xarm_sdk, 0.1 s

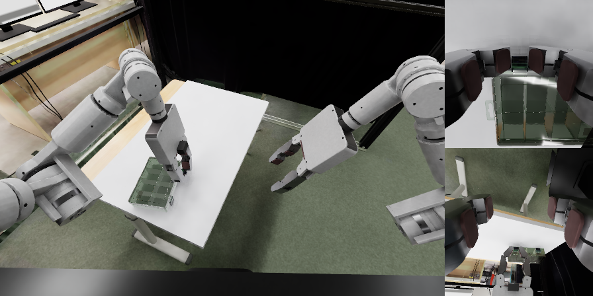R 460 -189 93, 4 42 -91, -100 9 -1, 101. L 500 136 22, -3 -16 -99, -98 18 0, 24. Base. Head 0 50. Camera 60 -1 717, 64 0 -77, 2 -100 1
right.set_servo_cartesian([460.5, -188.6, 93.1, -179.7, 25.1, -95.2])
right.set_gripper_position(850)
left.set_servo_cartesian([500.3, 136.3, 21.6, 179.8, -9.1, -100.1])
left.set_gripper_position(198)
base.move(0.0, 0.0, 0.0)
head.move(0.0, 49.9)

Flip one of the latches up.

right.set_servo_cartesian([460.5, -188.5, 93.1, -179.6, 25.1, -95.2])
left.set_servo_cartesian([499.9, 132.2, 27.9, 180.0, -18.9, -100.1])
left.set_gripper_position(194)
head.move(0.0, 49.8)
